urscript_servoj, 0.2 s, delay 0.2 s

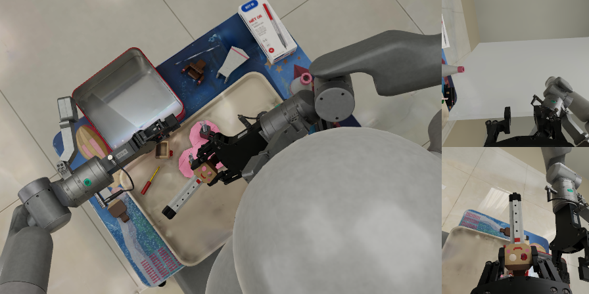R joints 25 61 -75 -126 0 3 19, 210 27 293, 11 86 -51, 87 17 47, 36. L joints -31 46 72 -76 -104 44 -52, 316 35 289, -2 -100 0, 0 0 100, 34. Camera 107 74 1241, 13 -9 -99, -59 -81 0
servoj([0.4298, 1.0666, -1.3087, -2.2075, 0.0054, 0.0521, 0.3393]) # right
rq_move(125) # right
servoj([-0.5385, 0.8072, 1.2639, -1.3275, -1.8126, 0.7732, -0.9047]) # left
rq_move(133) # left

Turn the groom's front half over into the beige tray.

servoj([0.4293, 1.0955, -1.3077, -2.0314, -0.2314, -0.3098, 0.1624]) # right
rq_move(146) # right
